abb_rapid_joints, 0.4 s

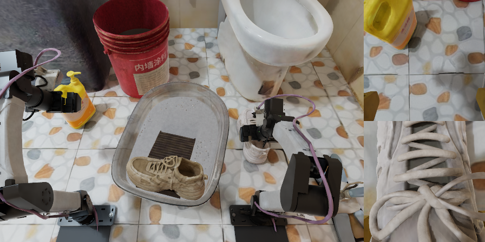R joints -8 78 47 -38 -3 -7, 291 -341 79, 37 0 -93, 0 -100 0, 94. L joints 12 77 97 -82 5 10, 277 355 306, 48 1 -87, 1 -100 0, 94. Camera -159 -40 856, 56 1 -83, 0 -100 -1
T_ROB_R: MoveAbsJ [-7.7,77.7,46.8,-37.5,-2.5,-7.2], vmax, fine, tool0;
T_ROB_R: g_MoveTo 93.7;
T_ROB_L: MoveAbsJ [12.2,76.8,97.4,-82.1,5.4,10.5], vmax, fine, tool0;
T_ROB_L: g_MoveTo 94.4;

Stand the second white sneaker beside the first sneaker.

T_ROB_R: MoveAbsJ [-7.5,77.6,47.1,-38.4,-2.9,-6.9], vmax, fine, tool0;
T_ROB_R: g_MoveTo 94.4;
